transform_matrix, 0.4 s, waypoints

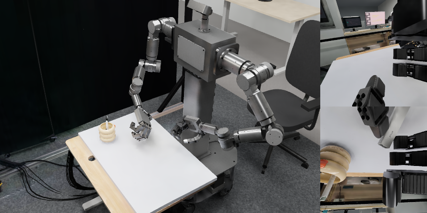R 413 -85 81, 55 -19 -81, -53 -83 -16, 17, tips -60 -76 128, -63 -103 127, -35 -108 116, -5 -90 64. L 261 160 149, 79 17 -59, 27 -96 8, 29, tips -57 89 122, -59 122 118, -37 148 126, -11 105 32. Camera 1163 1305 1367, -46 -69 -56, -83 56 0
right matrix: 0.648 -0.526 0.551 0.413 -0.518 -0.835 -0.188 -0.085 0.559 -0.164 -0.813 0.081; gripper: 0.017; thumb: -0.060 -0.076 0.128; index: -0.063 -0.103 0.127; middle: -0.035 -0.108 0.116; ring: -0.005 -0.090 0.064
left matrix: 0.556 0.268 0.787 0.261 0.223 -0.960 0.170 0.160 0.801 0.081 -0.593 0.149; gripper: 0.029; thumb: -0.057 0.089 0.122; index: -0.059 0.122 0.118; middle: -0.037 0.148 0.126; ring: -0.011 0.105 0.032

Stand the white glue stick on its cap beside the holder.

right matrix: 0.419 -0.333 0.845 0.434 -0.351 -0.917 -0.188 -0.091 0.837 -0.218 -0.501 0.102; gripper: 0.016; thumb: -0.061 -0.076 0.128
left gripper: 0.031
